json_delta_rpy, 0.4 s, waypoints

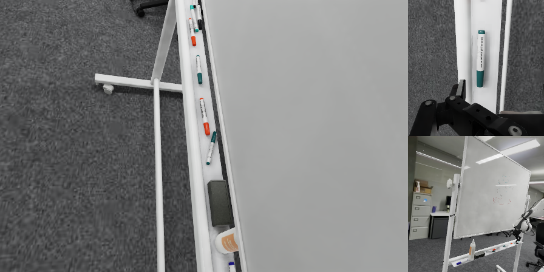R 500 -122 137, 36 0 -93, -93 0 -36, 94. Camera 838 514 708, -32 -45 -84, -95 10 31

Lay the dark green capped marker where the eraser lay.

{"arm": {"position": {"x": -5.3, "y": 2.4, "z": 5.2}, "rotation": {"roll": 0.3, "pitch": -0.1, "yaw": -0.2}}}
